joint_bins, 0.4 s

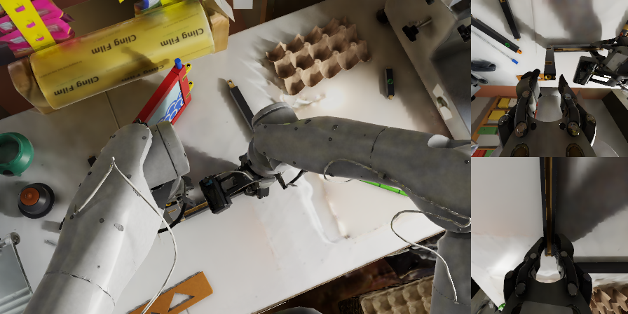R joints 44 -71 -60 -91 2 -39 23, 440 -123 13, -1 26 -97, 100 5 0, 19. L joints 121 92 -126 -78 -86 36 -62, 430 33 170, -1 1 -100, 3 -100 -1, 33. Camera 200 2 1063, 28 -12 -95, -39 -92 0

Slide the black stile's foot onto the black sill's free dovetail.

128 128 128 128 128 128 128 9 121 128 128 132 131 128 117 85
